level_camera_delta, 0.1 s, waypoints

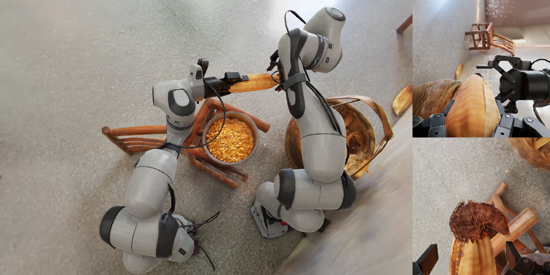R 270 924 509, -26 96 -8, 28 0 -96, 88. L 143 887 479, 93 23 28, 22 -97 7, 56. Camera 1412, 0 96 28, 100 0 0

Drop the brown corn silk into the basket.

R536510514501500495500 L500500500500500500460
